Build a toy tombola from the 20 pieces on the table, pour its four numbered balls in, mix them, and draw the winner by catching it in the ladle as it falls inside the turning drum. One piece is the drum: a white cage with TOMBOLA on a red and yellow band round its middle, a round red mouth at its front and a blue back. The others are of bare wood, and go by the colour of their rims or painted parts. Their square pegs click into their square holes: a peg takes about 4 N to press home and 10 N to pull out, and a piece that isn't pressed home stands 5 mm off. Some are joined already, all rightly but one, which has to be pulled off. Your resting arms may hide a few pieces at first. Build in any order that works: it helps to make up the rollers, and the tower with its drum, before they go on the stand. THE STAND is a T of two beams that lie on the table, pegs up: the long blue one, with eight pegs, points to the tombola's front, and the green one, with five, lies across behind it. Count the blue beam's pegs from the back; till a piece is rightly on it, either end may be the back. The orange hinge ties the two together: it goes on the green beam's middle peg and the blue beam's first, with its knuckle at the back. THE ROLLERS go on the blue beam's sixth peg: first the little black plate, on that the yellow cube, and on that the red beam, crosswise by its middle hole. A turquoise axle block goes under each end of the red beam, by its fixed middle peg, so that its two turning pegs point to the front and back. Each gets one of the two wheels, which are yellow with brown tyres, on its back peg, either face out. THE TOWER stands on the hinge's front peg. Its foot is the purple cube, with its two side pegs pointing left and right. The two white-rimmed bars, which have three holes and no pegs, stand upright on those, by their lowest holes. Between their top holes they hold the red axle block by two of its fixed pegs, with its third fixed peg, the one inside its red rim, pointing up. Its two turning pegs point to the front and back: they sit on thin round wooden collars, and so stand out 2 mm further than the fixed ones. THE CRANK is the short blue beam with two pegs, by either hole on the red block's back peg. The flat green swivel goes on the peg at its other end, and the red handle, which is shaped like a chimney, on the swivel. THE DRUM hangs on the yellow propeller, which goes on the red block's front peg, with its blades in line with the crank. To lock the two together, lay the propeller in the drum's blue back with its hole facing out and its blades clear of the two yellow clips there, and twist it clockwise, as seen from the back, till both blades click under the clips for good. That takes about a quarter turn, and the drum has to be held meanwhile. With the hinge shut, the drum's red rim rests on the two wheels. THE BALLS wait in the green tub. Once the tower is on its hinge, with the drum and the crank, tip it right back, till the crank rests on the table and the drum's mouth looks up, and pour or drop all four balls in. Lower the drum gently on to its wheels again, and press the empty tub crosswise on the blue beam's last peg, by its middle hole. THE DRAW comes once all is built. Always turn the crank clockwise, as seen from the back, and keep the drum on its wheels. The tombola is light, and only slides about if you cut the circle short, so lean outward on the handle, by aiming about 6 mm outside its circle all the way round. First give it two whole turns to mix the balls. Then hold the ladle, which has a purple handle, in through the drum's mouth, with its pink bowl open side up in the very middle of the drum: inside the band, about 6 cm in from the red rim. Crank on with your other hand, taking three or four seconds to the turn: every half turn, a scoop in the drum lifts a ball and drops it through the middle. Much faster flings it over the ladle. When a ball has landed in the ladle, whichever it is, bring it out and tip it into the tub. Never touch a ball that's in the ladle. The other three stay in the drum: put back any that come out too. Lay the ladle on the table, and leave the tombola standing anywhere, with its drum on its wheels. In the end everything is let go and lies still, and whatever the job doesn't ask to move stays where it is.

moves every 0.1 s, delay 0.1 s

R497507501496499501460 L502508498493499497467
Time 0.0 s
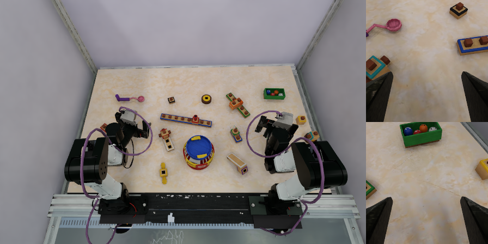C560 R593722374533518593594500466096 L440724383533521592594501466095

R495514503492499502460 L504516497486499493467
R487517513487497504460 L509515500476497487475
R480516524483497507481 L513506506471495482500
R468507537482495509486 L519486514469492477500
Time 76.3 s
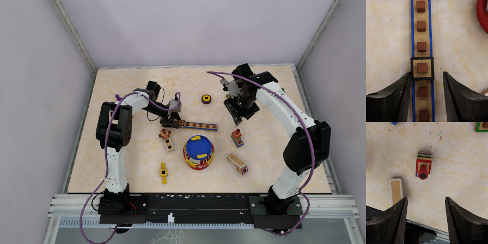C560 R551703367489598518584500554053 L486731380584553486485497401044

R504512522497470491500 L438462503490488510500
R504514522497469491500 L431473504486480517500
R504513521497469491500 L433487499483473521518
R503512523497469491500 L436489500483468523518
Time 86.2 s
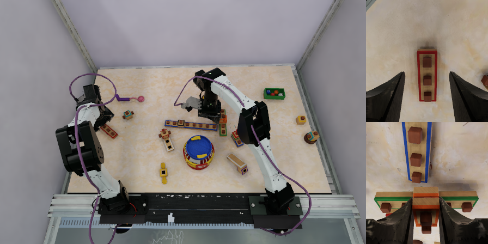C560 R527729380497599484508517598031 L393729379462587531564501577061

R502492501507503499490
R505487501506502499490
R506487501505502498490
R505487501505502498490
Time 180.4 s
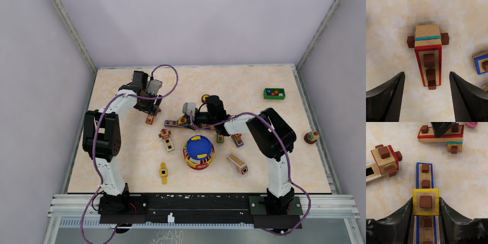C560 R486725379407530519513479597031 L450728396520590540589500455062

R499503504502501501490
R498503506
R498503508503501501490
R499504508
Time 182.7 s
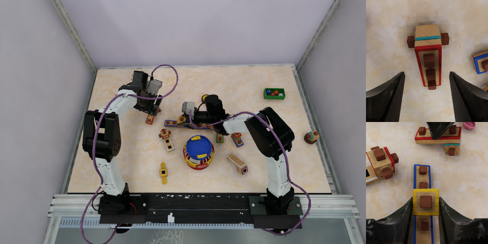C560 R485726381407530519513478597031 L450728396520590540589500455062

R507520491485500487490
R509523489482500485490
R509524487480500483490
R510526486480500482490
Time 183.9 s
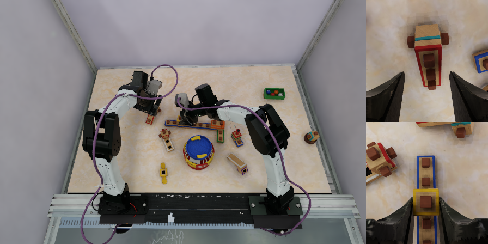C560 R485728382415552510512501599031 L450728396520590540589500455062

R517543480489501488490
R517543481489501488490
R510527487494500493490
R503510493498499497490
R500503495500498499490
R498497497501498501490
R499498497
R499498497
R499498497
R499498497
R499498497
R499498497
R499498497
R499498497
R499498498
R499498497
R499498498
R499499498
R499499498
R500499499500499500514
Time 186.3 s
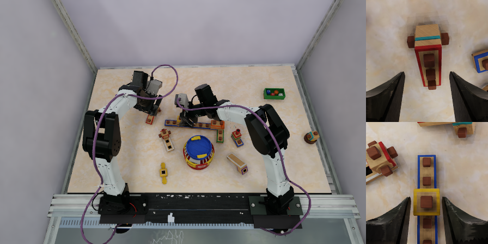C560 R485728382415552509511501599044 L450728396520590540589500455062

R506497500499500499500
R514490500498501499500
R520482501498502498500
R533471513500511498500
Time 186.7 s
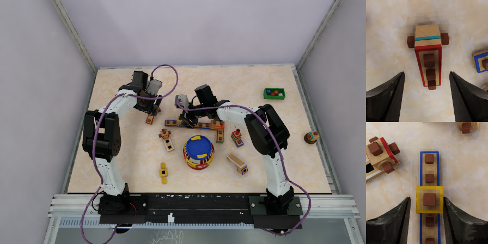C560 R486730380416554508511503599044 L450728396520590540589500455062

R545461525502520497500
R550464544505533498500
R548473558506543498500
R544488560505548500538
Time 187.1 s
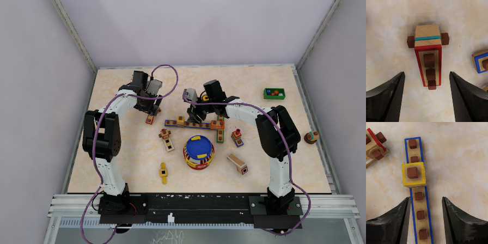C560 R497723386421557522527501596044 L450728396520590540589500455062

R542496560505550502538
R543495558506551505527
R545489559508552508500
R546487557510551511500
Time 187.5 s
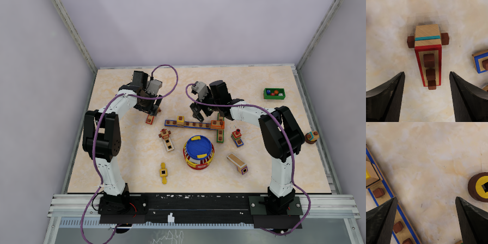C560 R508726397439560552563498577082 L450728396520590540589500455062

R546488553511550513500
R536496544509539511500
R526503537507529509500
R515508527505517506500
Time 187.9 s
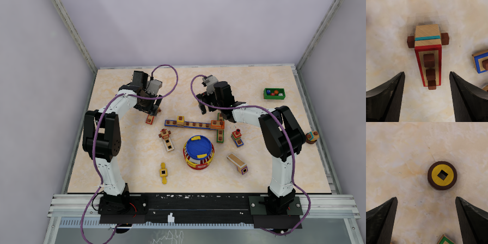C560 R518726408460554574588498548082 L450728396520590540589500455062

R508511519502509503500
R505504515503506502500
R504497514504505503500
R504493515504505503500
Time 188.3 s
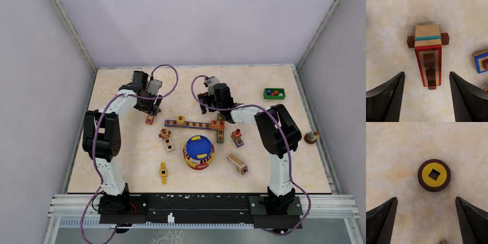C560 R520731410465554576591499543082 L450728396520590540589500455062

R504492515505505503500
R504493515504505503500
R504493515504505503500
R504493514504504503500
R503493511504503503500
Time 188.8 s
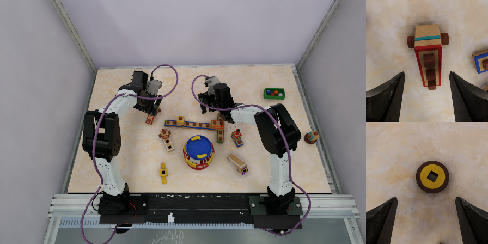C560 R521731411466553577591499541082 L450728396520590540589500455062

R501493508503502502500
R499494504
R498497501
hold
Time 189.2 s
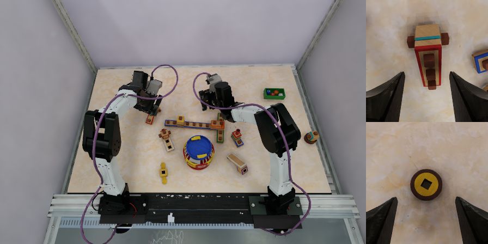C560 R521728414467550580592500538082 L450728396520590540589500455062

R499502498
R499502498
R500502498
R500502498
R500502498
R500502498
R501502498
R501502499
R499505502
R497508505500499500500
R494515512
R492521518
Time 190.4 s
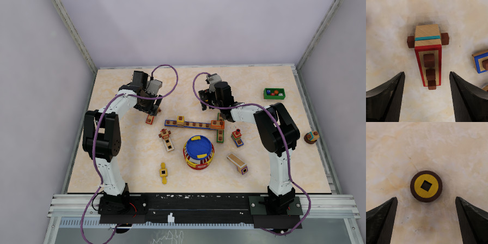C560 R521730415467550580592500538082 L450728396520590540589500455062

R491517517
R494510513502500501500
R497500508502500501483
R498495506502500501483
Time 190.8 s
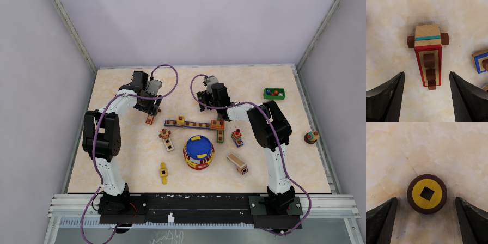C560 R519737418467552579592500538080 L450728396520590540589500455062

R498495505502499501481
R498497504501499501492
R499498503501499501495
R499497503
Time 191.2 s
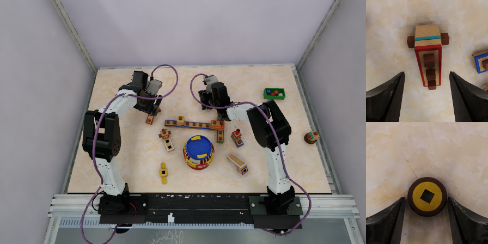C560 R519736419467551579592500538059 L450728396520590540589500455062

R500498502
R499498502
R499498501501500501479
R498499501501499501479
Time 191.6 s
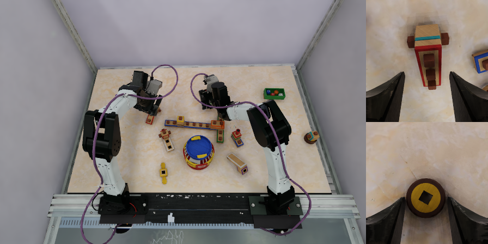C560 R519736419467551580593500538056 L450728396520590540589500455062

R498499500501499500485
R499500500500499500487
R499499500500500500487
R499499500500500500487
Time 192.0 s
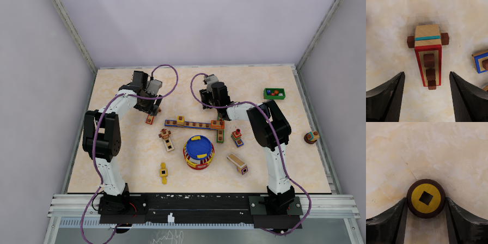C560 R519736419467551580592500538051 L450728396520590540589500455062

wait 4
L501503503501495500500
L502506506503490499500
L503517507503489499500
L504529506502491500500
L503530501499495501500
L502529499498498501500
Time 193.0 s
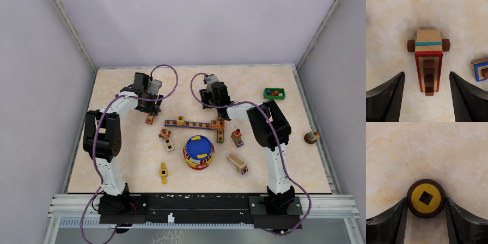C560 R519736419467550580592500538051 L451731397518588544592500462062

L500524497497499501482
L498521495496499501482
L499517496497499501481
L499516497497499501493
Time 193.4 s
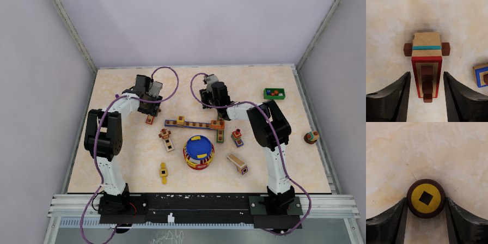C560 R519736419467550580592500538051 L452733397518588544593500462044

L499516497497499501495
L499516496497499501500
L499516496497499501500
L499515496497499501500
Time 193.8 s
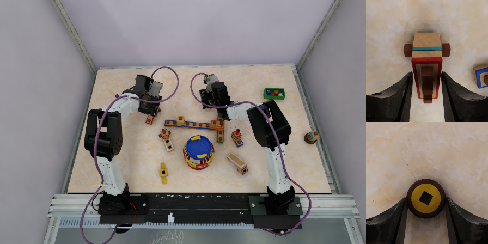C560 R519736419467550580592500538051 L452734397518588543593500462039

L499510497497499501479
L499504500499499501479
L500499501500499501484
L499499501501499501487
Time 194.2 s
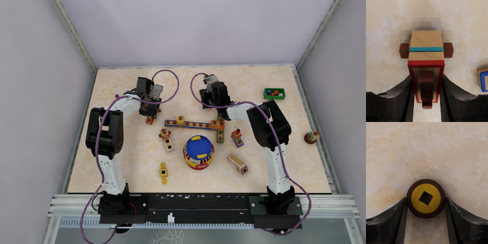C560 R519736419467550580592500538051 L452738396517590541593499463031

L500499501500499500487
L500499501500500500487
hold
hold
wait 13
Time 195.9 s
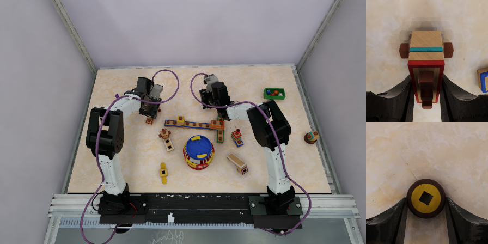C560 R519736419467551580592500538051 L452738396517590541593500463031

R501500498499500499490 L500500500
R502499497498500499490 L500501499
R499488497498498498490
R497477496499496498490
R482460489507484496490
R469443482516473496490
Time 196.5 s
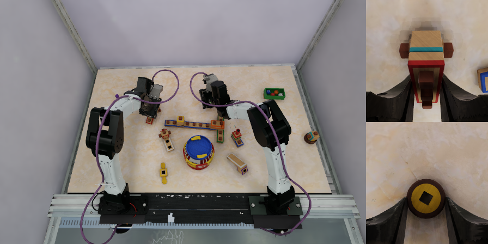C560 R519736419467553578592499539051 L452738396517590541593500463031

R458432473523464496490
R451430465528459496490 L500501498
R452437459530459496490 L499499496498500500490
R455446457531460496490 L499497494497500501490
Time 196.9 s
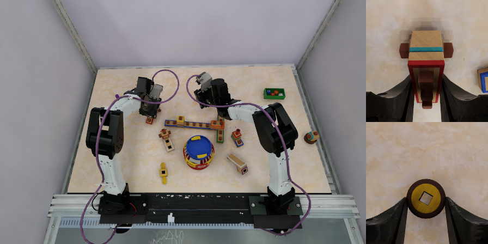C560 R510722413448544573577487563051 L452738396517590541593500463031

R460451453532461496490 L501488488495503500490
R462450452534462497490 L503479482492507499490
R464447449536463499490 L512468471488522492490
R466445446537464500490 L523458463486537484490
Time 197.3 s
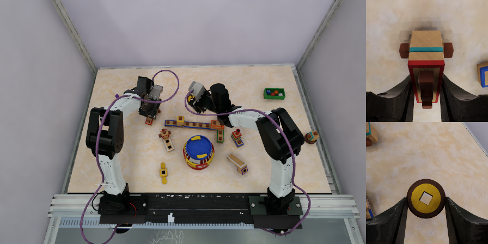C560 R499713401426532559550467580051 L451737393516592536592499461031

R469446443538465501490 L531452462489545475490
R473448440539466502490 L534451460491548470490
R477451438539467503490 L532451461494544465490
R480453436539468504490 L531450462496541462490
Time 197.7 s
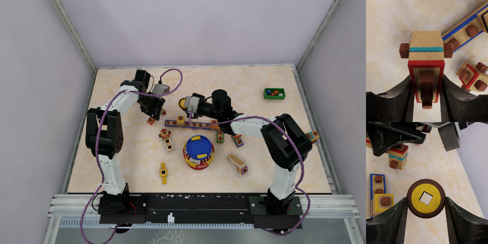C560 R491703387411518541524442578051 L459726386541590516570480431031

R484456434539469505490 L532447465498536459490
R487459433538470507490 L533446467499531458490
R490468442532475506490 L532445470501524461490
R492476453526480506490 L530444473502517464490
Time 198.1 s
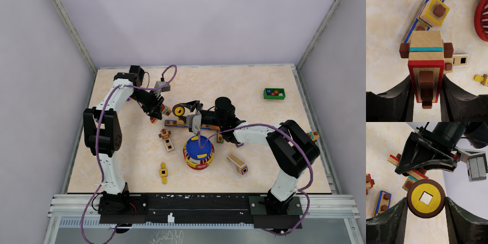C560 R485693371402506519507421560051 L467714380568573498535465413031

R495487473515488504490 L524455476501509475490
R498496487506494502490 L519465479501503485490
R500498492502497501490 L513471481501501490490
R501501493 L511474480500501492490
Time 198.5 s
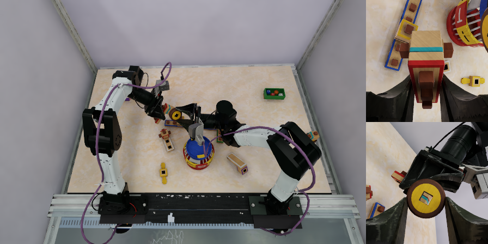C560 R483690365400501509503413549051 L471707376579561491520461410031

R501501493 L510478484499501492490
R501501493 L509483486498501492490
R501501493 L508485487497501492490
R501501493 L508485487497501492490
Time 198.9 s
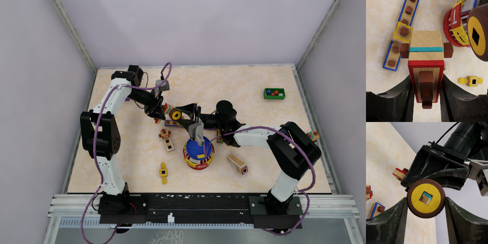C560 R483690365400501509503413549051 L472705375579561492520463409031

R501501494 L508484488498500492490
R501501494 L508484488498500492490
R501501496 L507485489498500493490
R500499497 L506486493499500494490
